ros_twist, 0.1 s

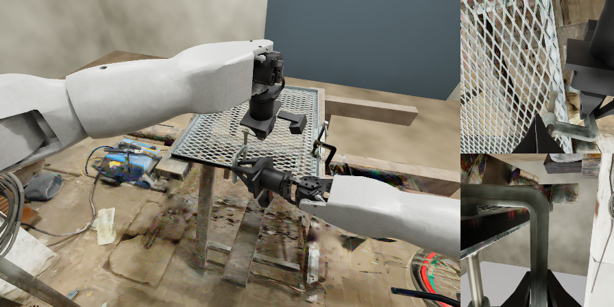R 589 50 861, 55 81 -18, -83 56 0, 14. L 624 -14 944, 17 -9 -98, -87 46 -19, 0. Base. Camera 155 61 1333, 72 1 -69, 1 -100 0

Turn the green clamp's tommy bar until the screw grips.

right_twist: {linear: {x: -0.004, y: 0.006, z: -0.001}, angular: {x: 0.00, y: 0.00, z: 0.00}}
right_gripper: {position: 0.000}
left_twist: {linear: {x: -0.091, y: 0.157, z: -0.002}, angular: {x: 0.00, y: 0.00, z: 0.00}}
left_gripper: {position: 0.000}
cmd_vel: {linear: {x: 0.000, y: 0.000}, angular: {z: -0.01}}
